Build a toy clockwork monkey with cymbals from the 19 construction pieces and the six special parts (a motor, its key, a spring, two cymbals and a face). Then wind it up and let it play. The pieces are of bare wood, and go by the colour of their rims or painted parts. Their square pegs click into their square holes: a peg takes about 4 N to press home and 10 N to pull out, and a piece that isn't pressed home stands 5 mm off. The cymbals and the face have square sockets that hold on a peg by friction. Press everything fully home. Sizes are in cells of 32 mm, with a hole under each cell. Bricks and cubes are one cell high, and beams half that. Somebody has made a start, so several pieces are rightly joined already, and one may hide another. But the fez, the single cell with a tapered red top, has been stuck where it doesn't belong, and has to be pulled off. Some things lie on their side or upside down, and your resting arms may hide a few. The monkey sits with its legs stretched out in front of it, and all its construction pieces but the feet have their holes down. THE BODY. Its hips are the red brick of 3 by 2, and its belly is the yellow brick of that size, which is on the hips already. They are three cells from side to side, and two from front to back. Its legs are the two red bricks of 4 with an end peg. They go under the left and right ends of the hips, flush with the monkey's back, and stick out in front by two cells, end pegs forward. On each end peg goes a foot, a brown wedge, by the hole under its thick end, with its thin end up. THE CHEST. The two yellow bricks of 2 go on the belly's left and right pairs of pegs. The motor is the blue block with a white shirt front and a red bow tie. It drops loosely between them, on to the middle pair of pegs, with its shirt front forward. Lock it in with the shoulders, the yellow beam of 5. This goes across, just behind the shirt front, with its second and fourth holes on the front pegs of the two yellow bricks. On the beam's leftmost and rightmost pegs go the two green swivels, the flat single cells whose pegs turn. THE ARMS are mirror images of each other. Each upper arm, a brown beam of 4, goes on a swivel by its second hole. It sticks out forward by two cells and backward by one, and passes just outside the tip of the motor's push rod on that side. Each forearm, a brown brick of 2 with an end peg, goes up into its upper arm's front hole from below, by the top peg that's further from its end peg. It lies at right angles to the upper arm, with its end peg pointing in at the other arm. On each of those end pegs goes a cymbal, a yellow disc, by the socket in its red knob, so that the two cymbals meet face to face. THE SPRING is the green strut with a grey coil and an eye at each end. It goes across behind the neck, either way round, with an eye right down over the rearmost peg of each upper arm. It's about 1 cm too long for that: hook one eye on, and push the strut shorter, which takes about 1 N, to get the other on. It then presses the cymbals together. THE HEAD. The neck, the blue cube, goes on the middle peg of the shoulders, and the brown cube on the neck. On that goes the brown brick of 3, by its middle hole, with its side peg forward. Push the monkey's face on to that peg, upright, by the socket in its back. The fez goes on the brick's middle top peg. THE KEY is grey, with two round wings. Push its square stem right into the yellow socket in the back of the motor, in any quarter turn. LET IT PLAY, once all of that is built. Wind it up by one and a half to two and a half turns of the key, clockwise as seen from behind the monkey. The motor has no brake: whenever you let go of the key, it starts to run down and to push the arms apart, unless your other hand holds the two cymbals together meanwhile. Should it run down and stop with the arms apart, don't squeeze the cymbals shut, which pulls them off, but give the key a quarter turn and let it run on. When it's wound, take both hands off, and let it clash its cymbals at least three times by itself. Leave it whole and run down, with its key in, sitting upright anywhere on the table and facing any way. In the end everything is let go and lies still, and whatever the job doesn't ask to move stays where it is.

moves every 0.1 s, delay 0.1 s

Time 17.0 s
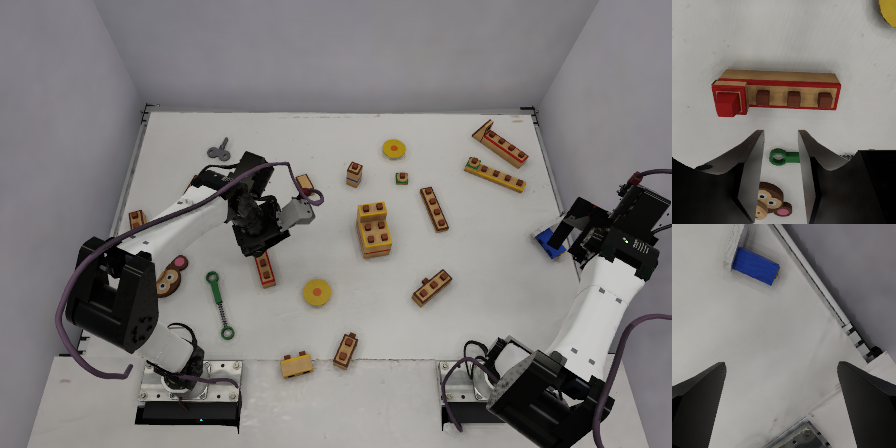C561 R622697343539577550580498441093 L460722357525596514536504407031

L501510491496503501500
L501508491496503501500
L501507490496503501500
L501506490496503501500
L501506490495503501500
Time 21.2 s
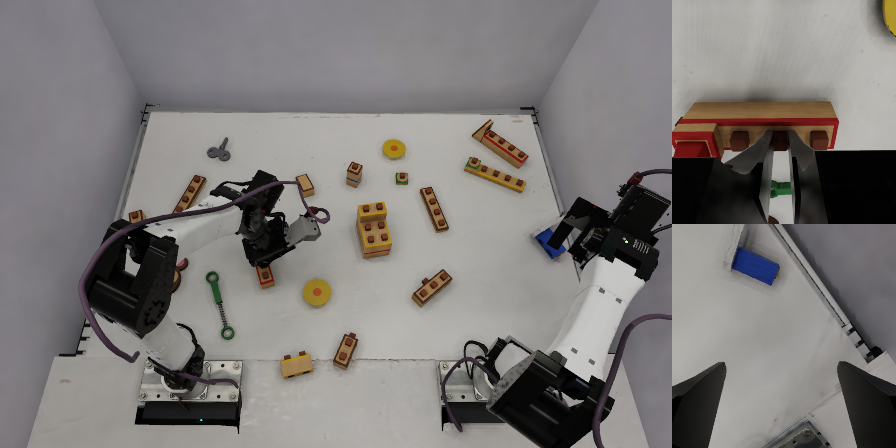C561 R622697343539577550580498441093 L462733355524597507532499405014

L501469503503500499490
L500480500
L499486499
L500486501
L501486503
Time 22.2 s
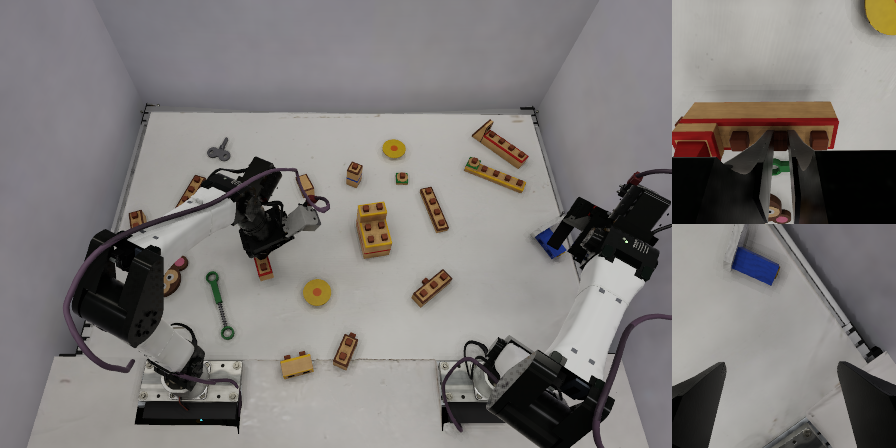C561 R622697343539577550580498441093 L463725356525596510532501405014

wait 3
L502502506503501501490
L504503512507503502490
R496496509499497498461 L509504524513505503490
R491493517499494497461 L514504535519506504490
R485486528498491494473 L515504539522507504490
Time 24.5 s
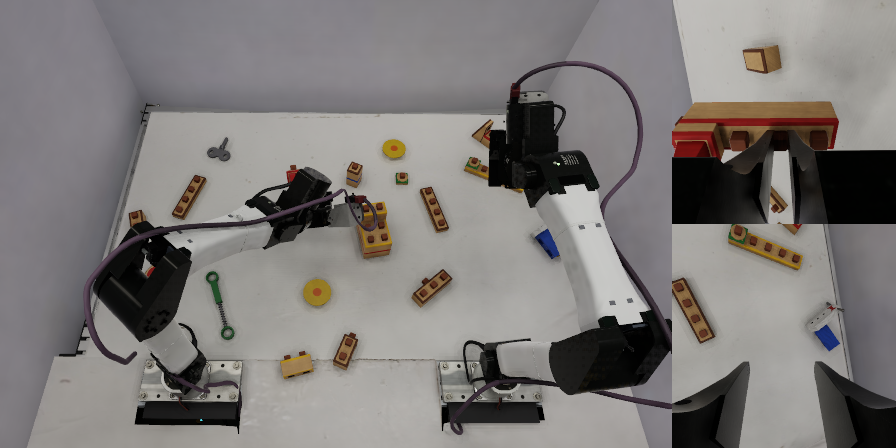C561 R586675377530567568595473485054 L485716384523570568514567427014

R464474515505496493500 L515483520523497501490
R464475513505496494500 L515482519523497500490
R463474511505496494500 L515479516523496499490
R463474509506496494500 L513478514523495498490
R463475508506496494500 L512477512523494498490
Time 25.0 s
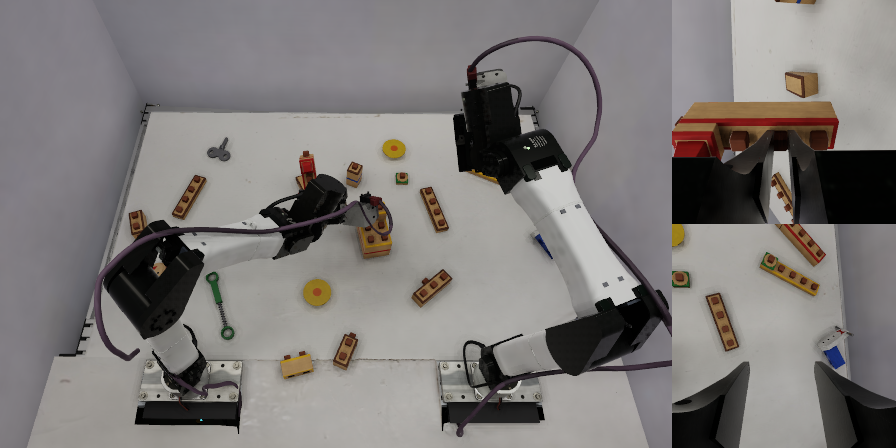C561 R570667382526562574594467494054 L492710388523553581515581443014

R462477506506496495500 L512476509522493496490
R462477504506496495500 L511475506522492496490
R461478503506496495500 L509475504522492495490
R460478500506496496500 L507474500521491494490
R460479498507497496500 L505475498521490493490
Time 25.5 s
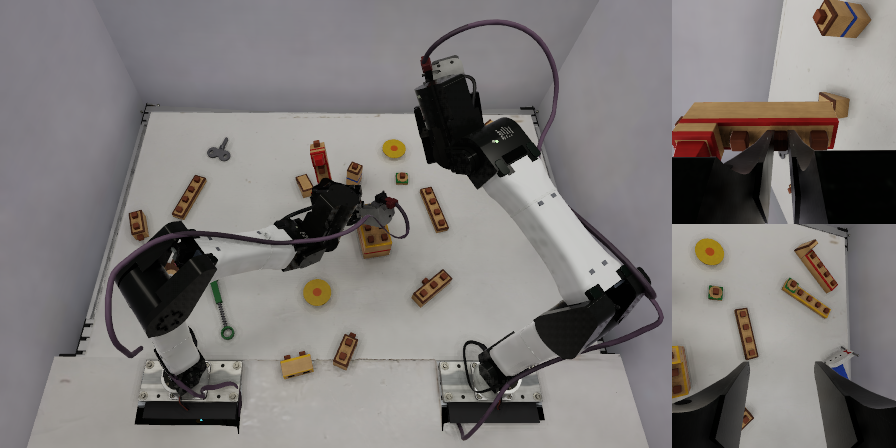C561 R553660383520556580593462503054 L499702388523533592520590462014

R461480497507497496500 L503475496520489492490
R460482494507497496500 L501476492519489491490
R460483493507497497500 L499477489518488490490
R460484492507497497500 L497478487517488489490
R460487489507497497500 L495481485516487489490
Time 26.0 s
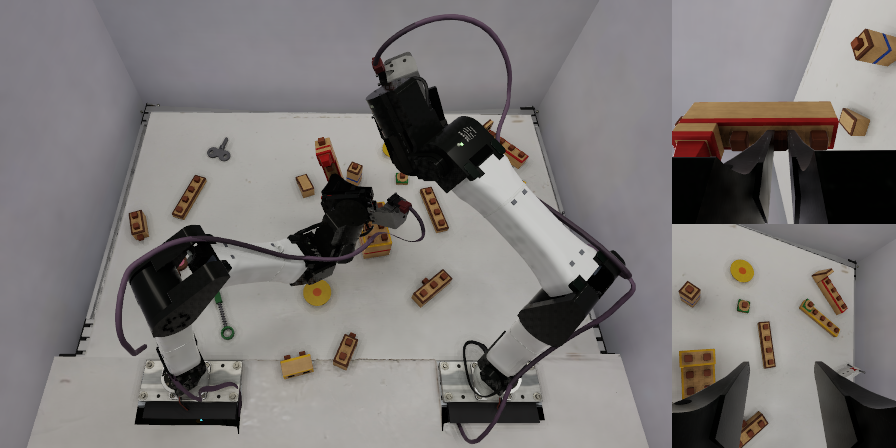C561 R537655381514551585591459510054 L504694385518515597530593480014

R460488487508497498500 L493484483514487488490
R460490486508496498500 L491487482513488488490
R461493484508496499500 L489490484510489489490
R460494484509497500500 L488494486508490491490
R459494483510497501500 L488497488507491492490
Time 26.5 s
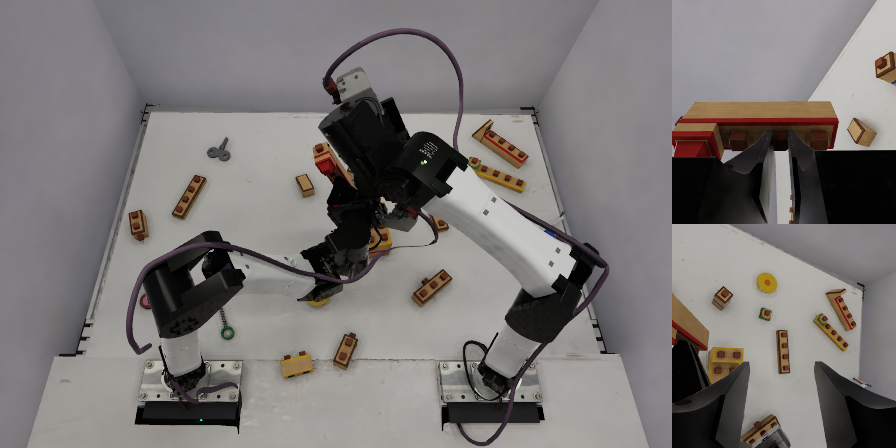C561 R521654374506546589587455518054 L505687378510499599542590496014

R459499482510497502500 L490501492505493495490
R459504481510497502500 L491506496503495497490
R462509480509498502500 L492507498501496499490
R463515479508498502500 L493508499501497500490
R465518479508498503500 L494509500
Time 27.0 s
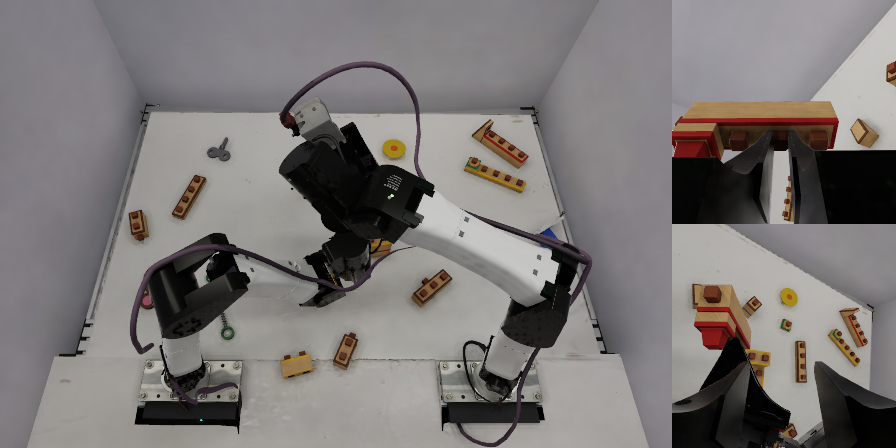C561 R506656365497539592585453523054 L504684376505494600548588503014

R468520481508499503500 L495508500
R477513487507500503500 L496508500
R481510493507501504500 L497505500
R485510497506502504500 L498501500
R486514498505502503500 L499498501
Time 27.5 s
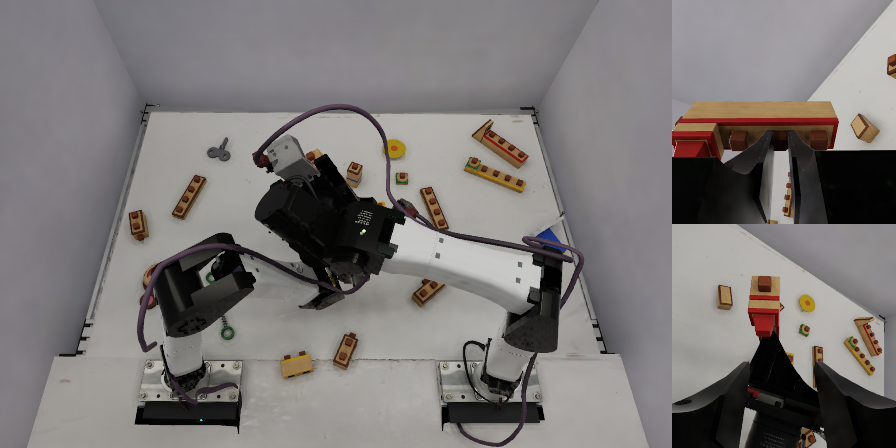C561 R497664359492535593584452526054 L503687376503494600547588504014

R488511497505501502500
R490506502504501502500
R493504506504502501500
R495501508503502500500
R496503509503502499500
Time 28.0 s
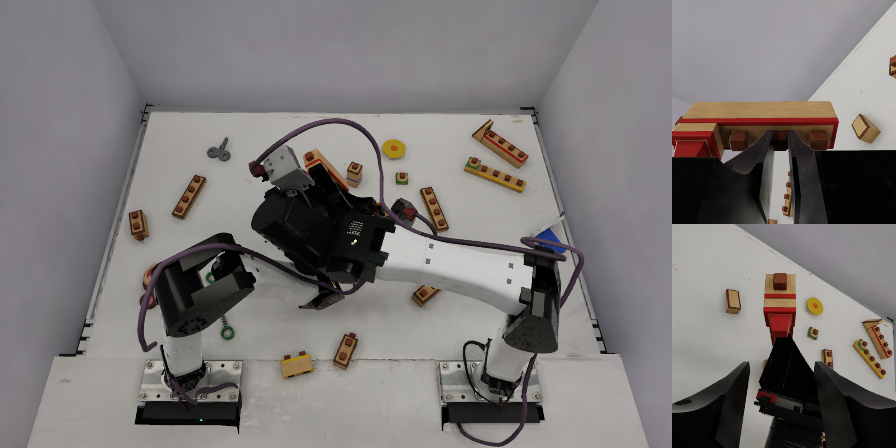C561 R494667359490533594585454525054 L503686376503493600548588505014

R497505510502502498500
R498506512502502498500
R499506511502502498500
R498506508
R497506505
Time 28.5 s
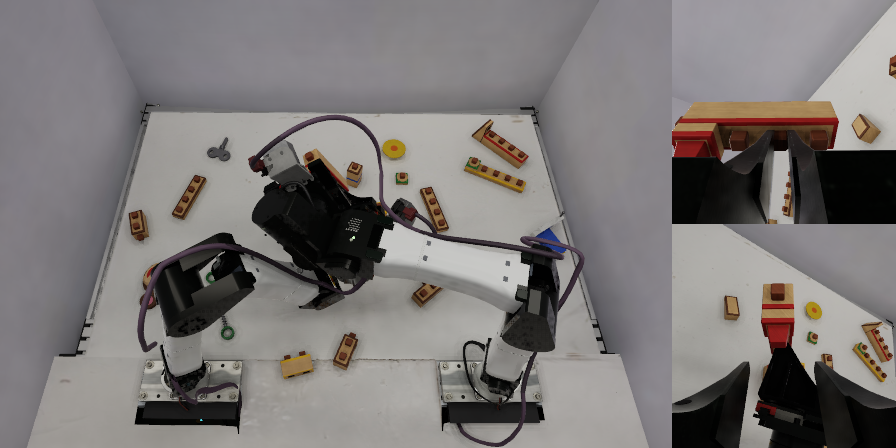C561 R494667362491531595586454523054 L503686376503493600548588505014

R497505503
R498506503
R498506503
R498506503
R499505502
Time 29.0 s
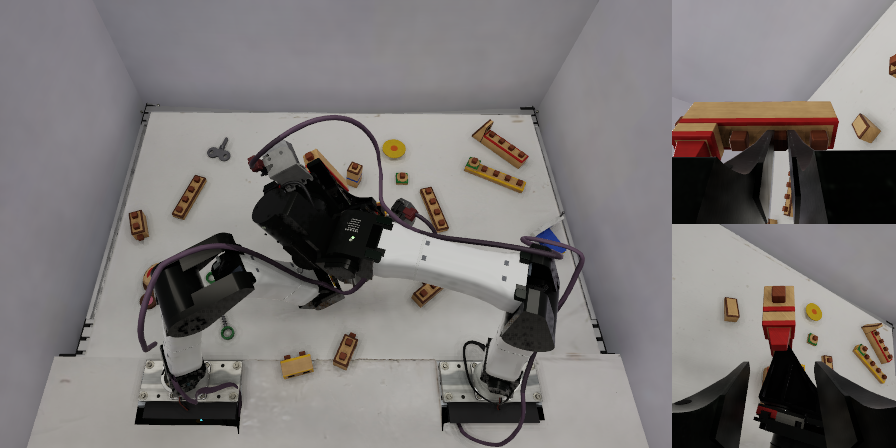C561 R493667362491531595586454523054 L503687376503494600547588504014

R500503502
hold
R501498501
R501498501
R501498500
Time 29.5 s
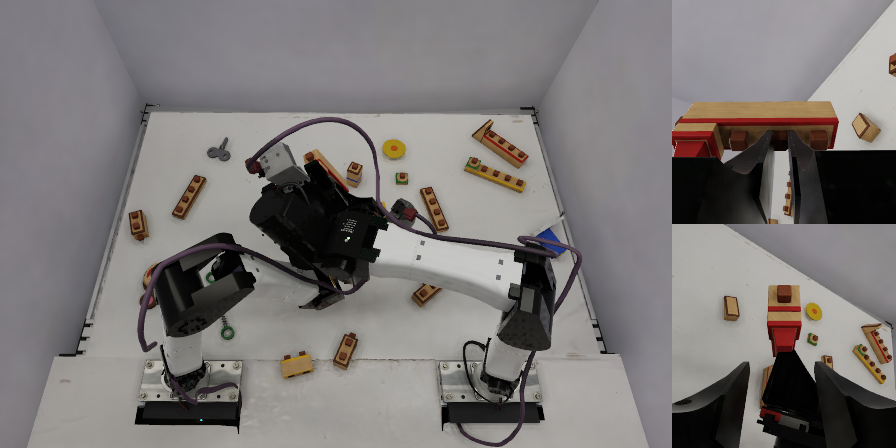C561 R493669362491531595585453523054 L503687376503494600547588504014

hold
hold
hold
hold
hold
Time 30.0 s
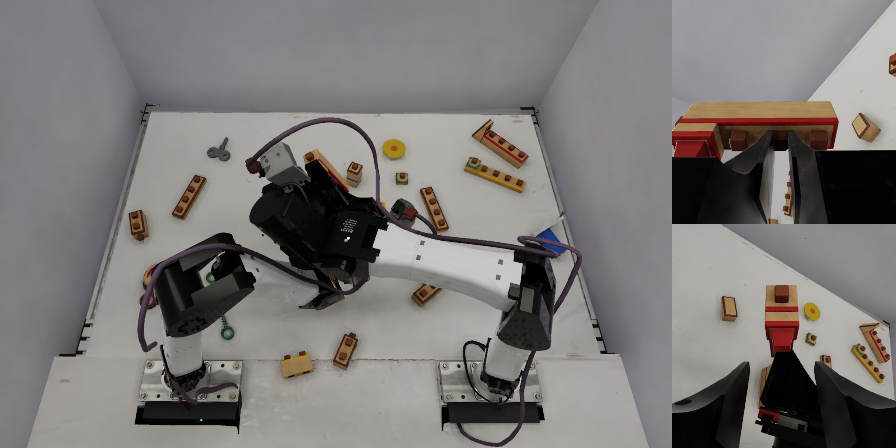C561 R493669363492530595585452522054 L503687376503494600547588504014

R497501507500498502500
R494502514500497504500
R495505519500497503500
R495509519499497502500
R494509512498496501500
R492510509498496500500
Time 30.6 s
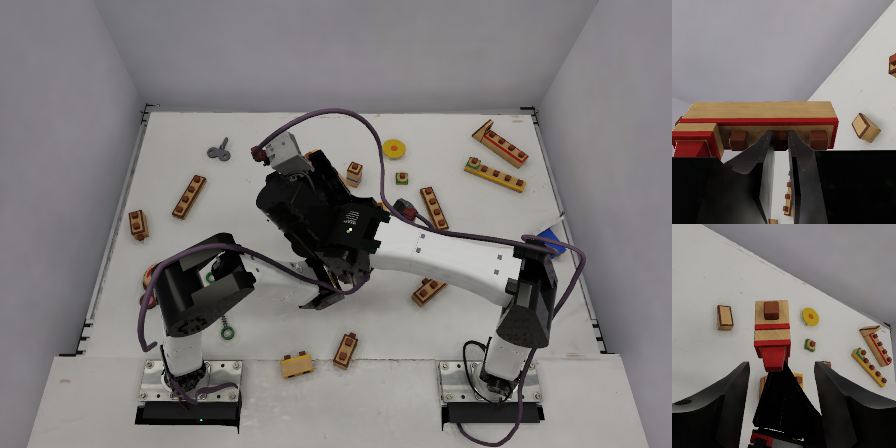C561 R494669369493529596587454520054 L503687376503494600547588504014

R493510507498496500500
R493508506498496500500
R494508506498497500500
R494508507498497500500
R494507507498497500500
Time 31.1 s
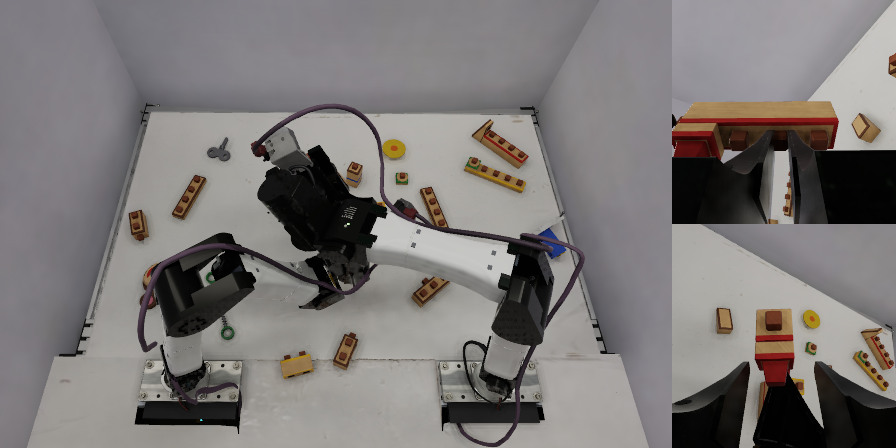C561 R494671372493529595586453520054 L503687376503494600547588504014

R495506507499497500500
R496505507499497501500
R495503504499497501488
R495504502498497501488
R495505500498497501491
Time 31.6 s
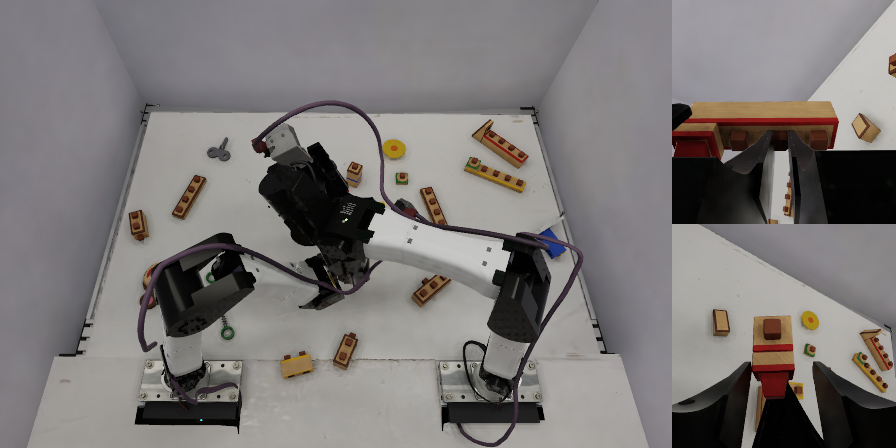C561 R494672374494529595586453520043 L503687376503494600547588504014

R494504499498496501500
R495503499498496501500
R495503499498497501500
R496502499499497501500
R498501500
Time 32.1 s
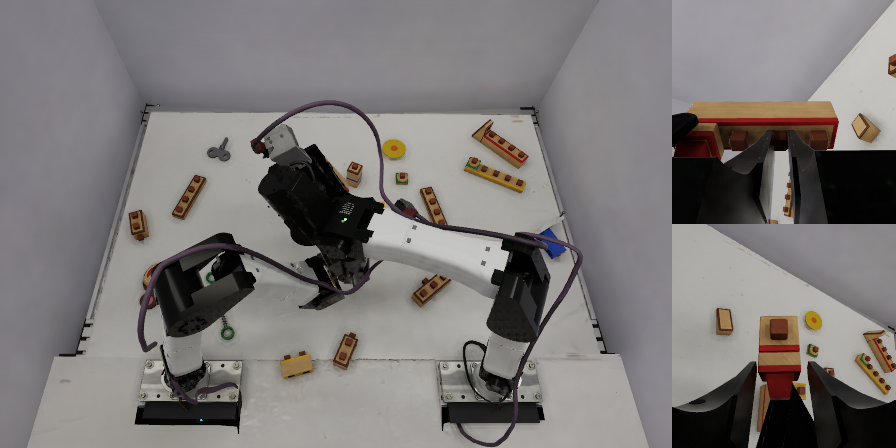C561 R493672374492531595586453522042 L503687376503494600547588504014

R499501500500499500460
R500500500500500500460
R500499499500500501470
R499500499500500501470
R499499499500500501470
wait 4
R499500496499499500490 L498501502
R498501494499499499490 L496501505500499500490
R499502491499498498490 L495502506
R500502490498498497490 L495503507
R501503489498498496490 L493503509499498500490
R501503487498497495490 L492504510
R501503487498497495490 L492504510
R501503487498497495490 L492504510
R501503487498497495490 L493504510
R501503487498497495490 L493504510
R502502487498498496490 L495502510500499500490
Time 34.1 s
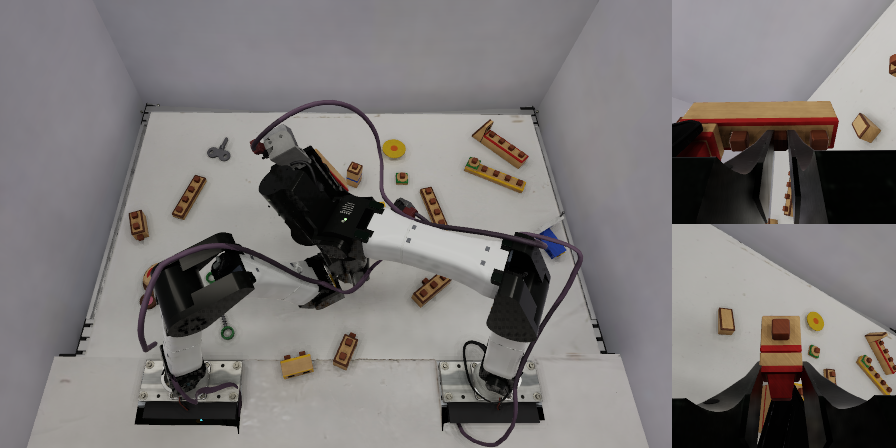C561 R493673374491531595585453523031 L502687376502494600547588504014

R503501487499499498490 L498500511500501500490
R503500487 L499500511
R504499487500500499490 L499500511
R504498487500500500490 L499499510
R504498487 L499499510
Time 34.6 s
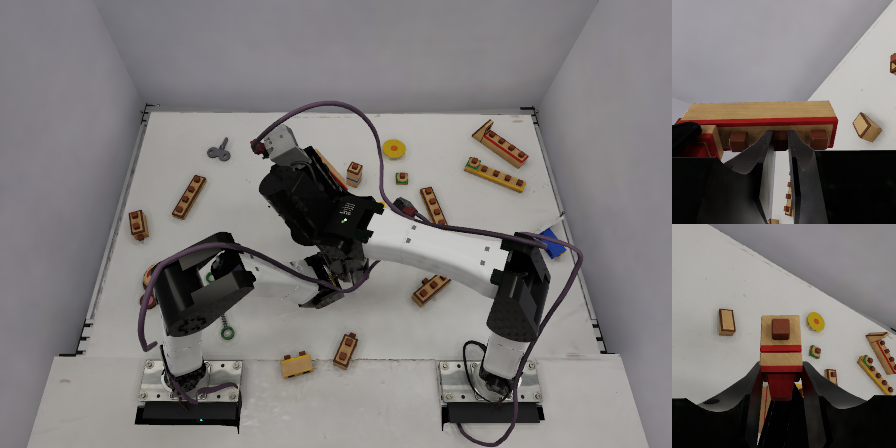C561 R493673374492530595586454522031 L502687376503494600546588504014

R504498487 L498499510
R503498487 L498499510
R503498487 L498499510
R503498487 L498499510
R503498487 L498499510
R503498487 L498499510
R503498487 L498499510
R503498487 L498499510
R503498487 L498499510
R503498487 L498499510
R503498487 L498499510
R503498487 L498499510
R503499491 L500498505
R503499496 L501498500
R502499499 L501498498
R501499501 L502498495
R500500497 L499499499
R499501493 L497500502500499499490
R500502490499498497490 L495501504
R500502487498497496490 L494502506
R500503485498497494490 L492503508500498499490
R500504482497496493490 L491504510
R500504482497496493490 L491504510
R501504482497496493490 L491504510
R501504482497496493490 L491504510
R500504482497496493490 L491504510
R501503484498497494490 L494502509
R502502485498498495490 L497501509500500499490
R503501486498498496490 L499499508
R504501487498499496490 L500499508501501499490
R504499487498499497490 L500499508
R505498488499500499490 L500499508
R504498488 L500499508
R504498488 L499499508
R504498488 L499499508
R504498488 L499499508
R504498488 L499499508
R504498488 L499499508
R504498488 L499499508
R504498488 L499499508
R504498488 L499499508
R504498488 L499499508
R504498488 L499499508
R504498488 L499499508
R504498488 L499499508
R503499492 L500499504
R502499496 L500498500
R501499499 L501498498
R501499501 L501498495
R499500495499498498490 L499500499500499498490
R498501489499498497490 L496501503
R498503486498497496490 L494502506500498499490
R499503483498496495490 L492503508
R499504479497495493490 L490504511500497499490
R499505476497495492490 L488505513499497499490
R500505476497495492490 L488505513499497499490
R500505477497495492490 L488505513499497499490
R500505477497495492490 L489505512499497499490
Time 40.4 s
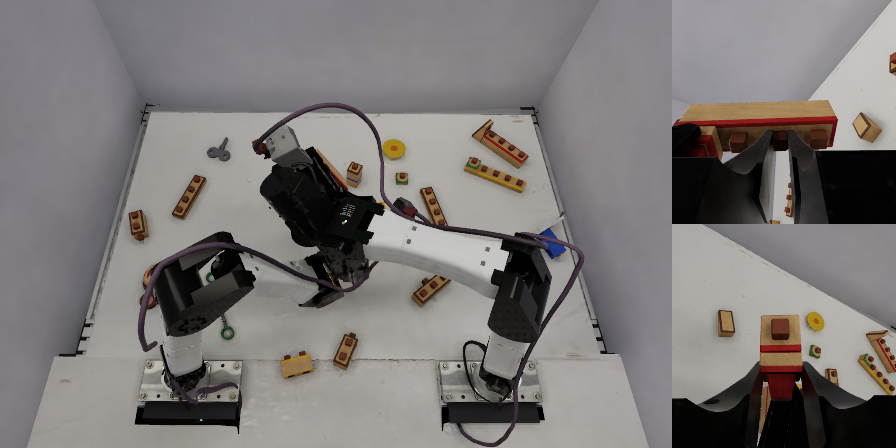C561 R493673374492530595586455521031 L503687377503495600546589503014

R500504477497495492490 L489505512500497499490
R501503479497496493490 L491503511
R502502481497497494490 L494502510500499499490
R502501483498497495490 L496501509
R502500485498498496490 L498499508501500499490
R503499487498498497490 L500498508
R504498488498499498490 L500498508
R504497489499499499490 L500498508
R504498489 L499498508
R504498489 L499499508
R503498489 L499499508
R503498488 L499499508
R503498489 L499499508
R503498489 L499499508
R503498488 L499499508
R503498488 L499499508
R503498489 L499499508
R503498489 L499499508
R503498488 L499499508
R503498488 L499499508
R503499489 L499499508
R501501485498497496490 L493504511500498500490
R499503481497496493490 L487508515498496501490
R500504479497495492490 L486509517498496501490
R500504477497495491490 L486509518498496501490
R500505475496494490490 L487509519498497501490
R499506473496493490490 L487509519
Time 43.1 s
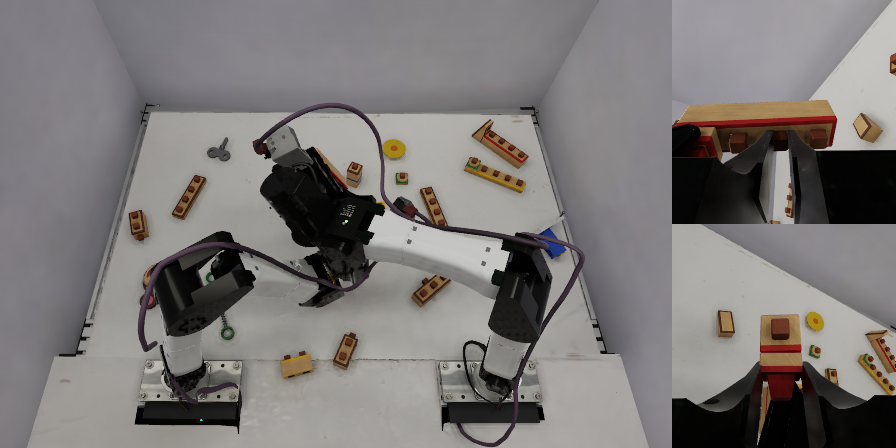C561 R493673374492529595587455521031 L502687377503495600546589503014

R501505475496494489490 L486510518498497502490
R504505477497496488490 L485512517497496504490
R505503477497496490490 L484511517498496502490
R504502477498497491490 L483510517498495501490
R502502476498496492490 L486509516498496500490
R499502475497495493490 L488507515499497498490
R501503476497496492490 L489508515499497500490
R503503478497496491490 L489509515498497501490
R503502480498497493490 L491507514499498501490
R503501482499498495490 L493506513
R504499483499499497490 L496504512500499500490
R504499485500500499490 L498502511500500500490
R505498487500501500490 L500500510500501499490
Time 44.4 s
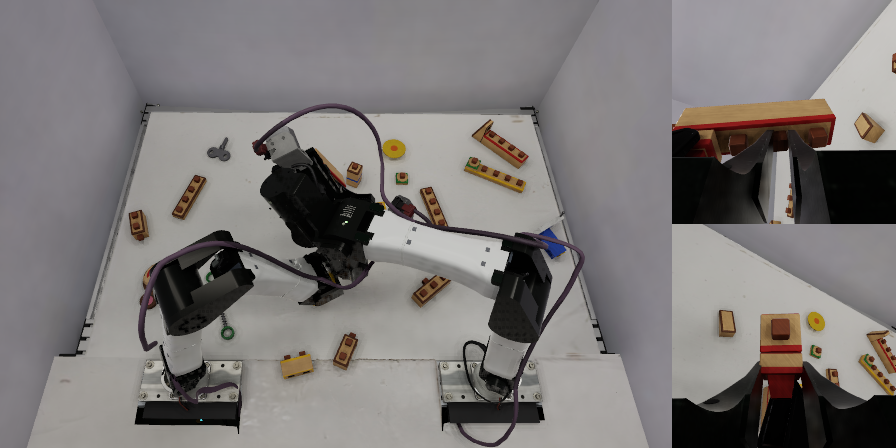C561 R493673374492529595587455521031 L502687378503495600545589503015

R505498486 L500501510
R504498486 L499500510
R503498486 L498500510
R503498486 L498501510
R503498486 L498501510
R503498486 L498500510
R503498486 L498501510
R503498486 L498501510
R503498486 L498501510
R503498486 L498501510
R503498486 L498501510
R503498486 L498500510
R503498486 L498501510
R502498495500500500490 L500501503500500500490
R501498504501501501490 L502501497
R501498504 L501501497
R501497503 L501501498
R501498503 L501501498500500500514
R501498503 L501501498500500500511
